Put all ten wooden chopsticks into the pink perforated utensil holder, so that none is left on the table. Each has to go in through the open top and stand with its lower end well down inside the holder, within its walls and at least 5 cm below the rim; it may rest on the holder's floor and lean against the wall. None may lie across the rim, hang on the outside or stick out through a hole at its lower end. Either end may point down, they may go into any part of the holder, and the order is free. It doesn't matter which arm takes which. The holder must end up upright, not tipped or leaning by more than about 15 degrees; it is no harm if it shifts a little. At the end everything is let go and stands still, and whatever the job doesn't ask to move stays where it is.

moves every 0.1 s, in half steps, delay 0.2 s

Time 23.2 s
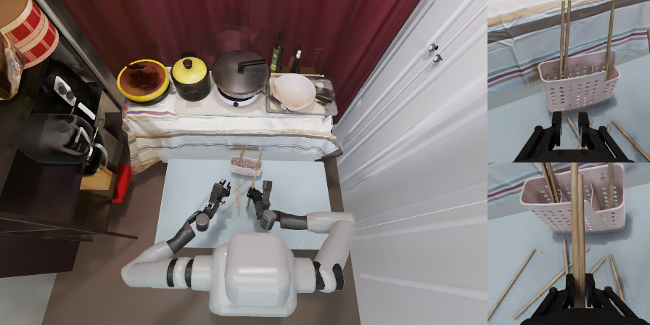C567 R516799337478561577594533501012e608740280 L482792341539539583590503457018e398747234

R511372556532506492490 L447594508467504518500e506508514
R517378573532508489490 L444594519463506520500
R520386584532510486490e489498512 L442596528461510521500
R533424606531512485490e486512503 L441590535459512524500
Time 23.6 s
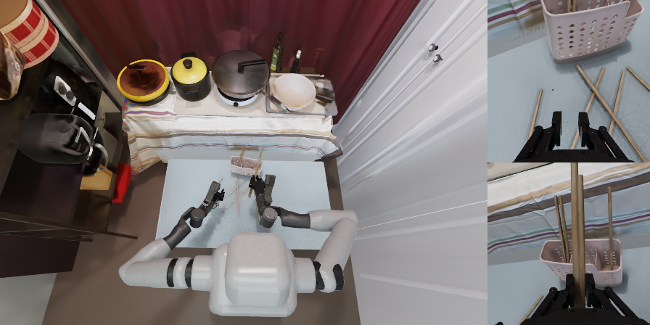C567 R519774348484542590596527505012e609738282 L473813338536564568588502452018e397746237

R540464619526514486490 L442586533454512529500
R543510616525514485490 L455558534464512524500
R534532605525512488490e466536499 L469540531471510520500
R526546573517508491490e468544490 L480526525481506515500
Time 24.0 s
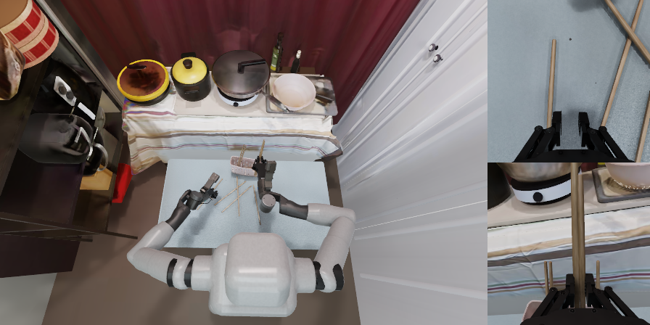C567 R525761370495522597599515502012e606738284 L461833341526588539582501443018e401749251

R520542546511506497490 L491514522489502509500
R509518522507504498490 L496506510
R503506506 L500498506
hold
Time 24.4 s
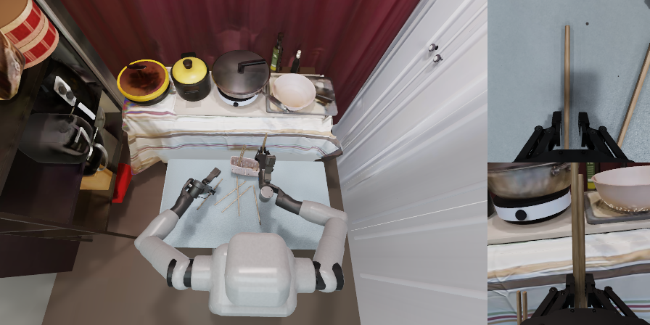C567 R530768384501510599600510498012e601743284 L457839344519595526580500440018e406749262

hold
L500498503
L500498503
L500498503
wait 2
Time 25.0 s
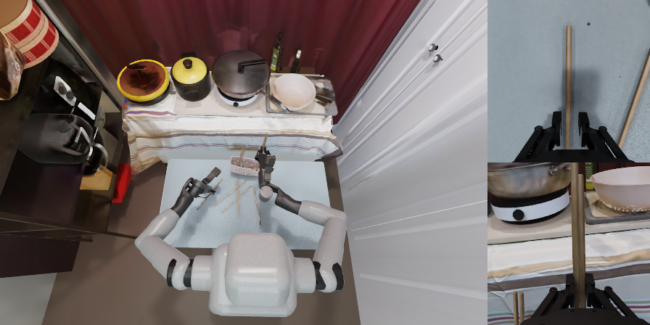C567 R530769384501510599600509498012e600744284 L457839345519595526580500440018e406749263

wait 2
R497518497
R496534496
R496556496499498501490
R497562494
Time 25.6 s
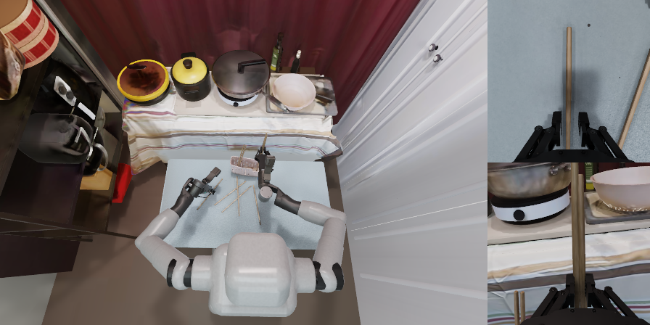C567 R529770384501510600600510498012e599745283 L457839345519595526580500440018e406749263

R500566494e481538474 L500520500501500499500
R497566494e476540473 L499540501
R503568494 L497548494
R503564497 L500544494499500499500
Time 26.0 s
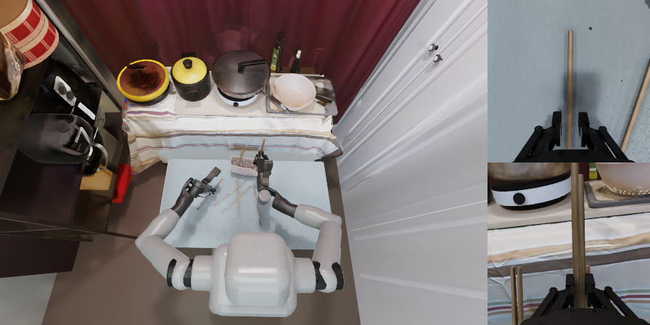C567 R528782383500509600599510500012e596750280 L457841346520594527580501440018e407750263

R501564496 L501530496499500499493
R500566494 L498518496499500501493
R500556494 L500508500500500500495
R501546496e478520482 L503506497
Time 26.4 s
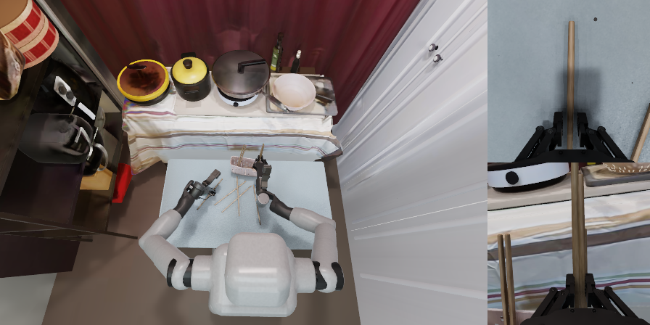C567 R528795382500510600599511499012e591755277 L457848345520594527580500440014e409752264

R501526499500500500520e485514486 L501506496499500501489
R506514500500502500520 L500506494499500501490
R503502503500500500515 L500504494
L501504496
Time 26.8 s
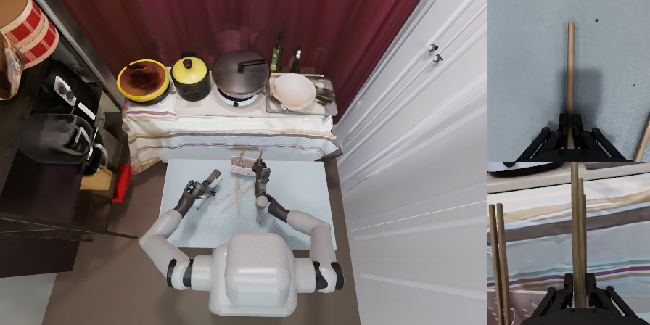C567 R528802381500510600599510499021e587758275 L457849346520594527580500440005e410752264

R503478497 L498498496e493492505
R503456494 L498490496e492490503
R501414493 L499478499
R501386487 L501468501
